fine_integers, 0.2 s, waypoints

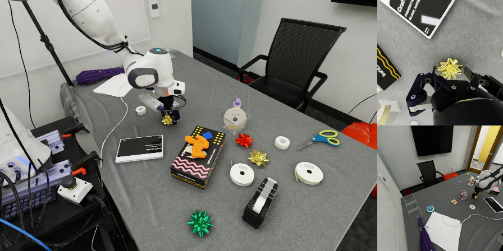R 559 -90 13, 0 0 -100, -9 100 0, 88. Camera 258 -721 611, 40 61 -68, 81 -59 -5
55936,-8961,1339,1360,-31372,11,8760

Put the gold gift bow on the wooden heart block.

56018,-9008,1290,1421,-31391,-22,8755
